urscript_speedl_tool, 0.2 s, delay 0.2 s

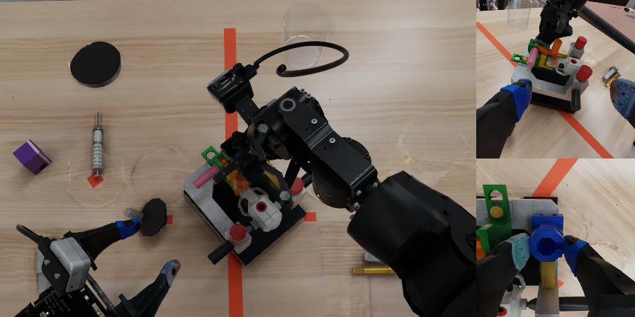R 22 729 248, -16 97 20, 77 0 64, 30. L -98 649 100, 75 16 65, 66 -31 -68, 69. Camera 816, 0 95 30, 100 0 0

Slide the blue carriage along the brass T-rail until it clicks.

speedl(in_tool([-0.032, 0.000, -0.004, 0.01, -0.01, -0.01]), a=5) # right
rq_move(255) # right
speedl(in_tool([0.000, 0.000, 0.000, 0.00, 0.00, 0.00]), a=5) # left
rq_move(67) # left
